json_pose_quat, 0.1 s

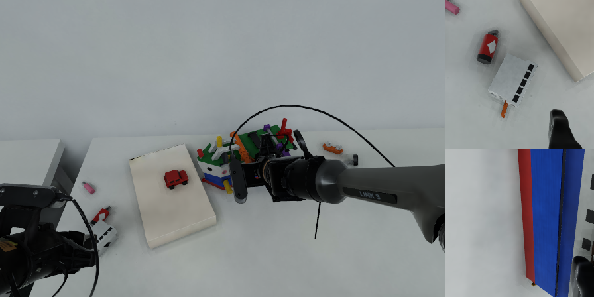R 458 -54 80, 72 2 -70, 69 17 71, 13. L 230 271 176, 60 -9 -80, -14 -99 0, 31. Camera 37 36 585, 68 1 -73, -1 -100 -3
{"right": {"position": [0.458, -0.054, 0.080], "rotation": [0.291, 0.591, 0.707, 0.258], "gripper": 0.013}, "left": {"position": [0.230, 0.271, 0.176], "rotation": [0.024, 0.946, -0.066, 0.318], "gripper": 0.031}}

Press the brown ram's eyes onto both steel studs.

{"right": {"position": [0.459, -0.054, 0.079], "rotation": [0.291, 0.591, 0.707, 0.257], "gripper": 0.026}, "left": {"position": [0.251, 0.278, 0.159], "rotation": [0.016, 0.961, -0.123, 0.248], "gripper": 0.058}}
